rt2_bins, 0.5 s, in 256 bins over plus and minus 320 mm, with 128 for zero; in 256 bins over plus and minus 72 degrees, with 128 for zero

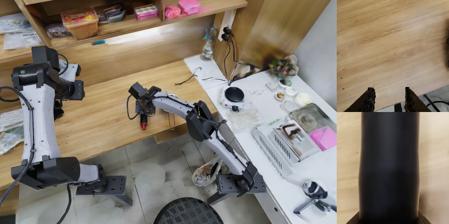R 382 145 21, 31 24 -92, 8 -97 -22, 32. L 277 356 306, 46 1 -89, 1 -100 0, 30. Camera -162 17 857, 54 -1 -84, -1 -100 0

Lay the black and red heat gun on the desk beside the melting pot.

0 129 129 135 130 126 128 255 128 128 128 128 128 128 174
